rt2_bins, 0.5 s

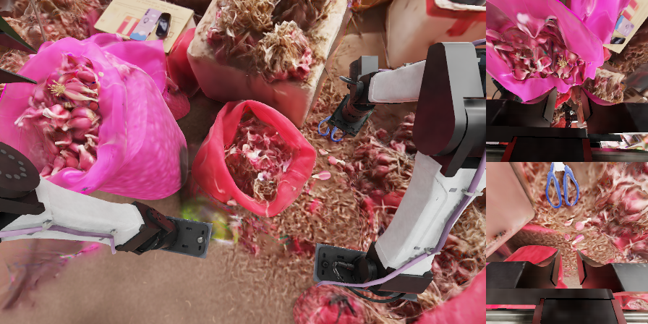R 386 -194 196, 19 -10 -98, -46 -89 0, 35. L 259 461 574, 26 23 -94, 95 11 29, 51. Camera 59 4 871, 26 13 -96, 17 -98 -8

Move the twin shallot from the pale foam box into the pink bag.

1 128 128 128 128 128 128 153 128 128 128 128 128 128 103
